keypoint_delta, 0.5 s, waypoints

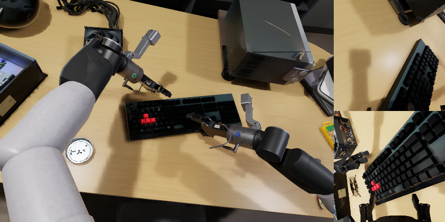R 211 635 284, -60 67 44, 60 74 -30, 70. L 96 661 415, 67 74 7, 65 -53 -55, 70. Camera 726, 16 88 45, 98 -18 0

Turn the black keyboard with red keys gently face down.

R690530554465444468468443571 L398512431507470601488476564
